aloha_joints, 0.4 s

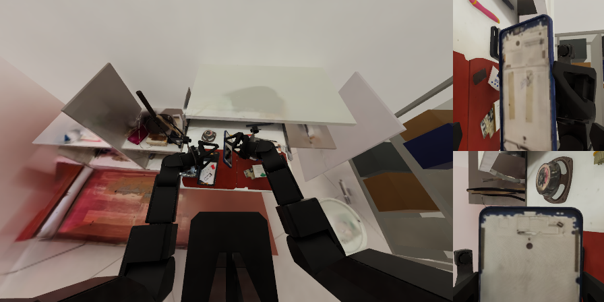R joints -6 2 15 -90 -69 -12 53, 528 5 111, 43 82 -38, -1 -42 -91, 76. L joints -4 -2 3 94 78 -2 -67, 479 76 125, 44 -88 -20, -2 -23 97, 99. Torso joints 13. Base. Camera 217 23 593, 50 0 -87, 0 -100 0
[-0.067, -0.028, 0.052, 1.641, 1.367, -0.029, -1.168, 0.99, -0.104, 0.030, 0.259, -1.572, -1.199, -0.203, 0.930, 0.76, 0.013, 0.000, 0.000, 0.000]

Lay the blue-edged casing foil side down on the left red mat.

[-0.043, -0.007, 0.026, 1.544, 1.480, -0.081, -1.150, 0.99, -0.099, 0.018, 0.160, -1.441, -1.446, 0.020, 0.981, 0.36, 0.013, 0.000, 0.000, 0.000]
